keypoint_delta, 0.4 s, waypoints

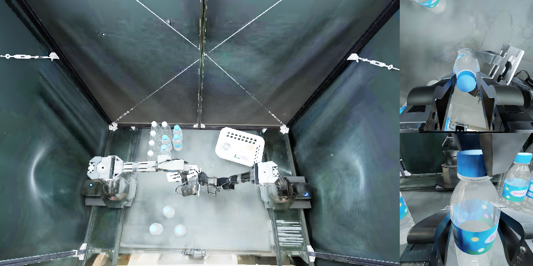R -82 1132 264, -100 1 7, 7 -1 100, 46. L -62 1060 268, 0 100 1, 96 0 29, 28. Camera 1252, 2 90 45, 100 -2 0

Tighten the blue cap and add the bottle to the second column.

R501500499499503482500502516 L497498500488500493512500502
